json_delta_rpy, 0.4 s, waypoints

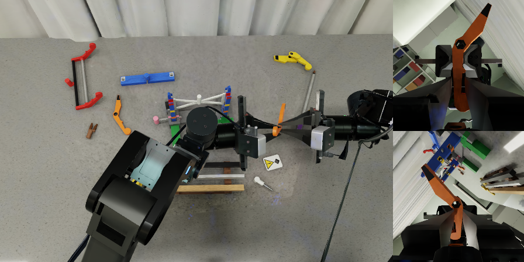R 381 -194 159, 21 94 -28, -78 -1 -63, 12. L 368 -166 177, 3 -100 -3, 78 0 63, 16. Camera 148 36 761, 37 -4 -93, -9 -100 0

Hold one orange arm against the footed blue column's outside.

{"right": {"position": {"x": 0.3, "y": -0.1, "z": 0.3}, "rotation": {"roll": 0.0, "pitch": -0.1, "yaw": 0.0}, "grip": 0.32}, "left": {"position": {"x": -1.0, "y": 0.0, "z": -0.1}, "rotation": {"roll": 0.0, "pitch": 0.0, "yaw": -0.1}, "grip": 0.00}}
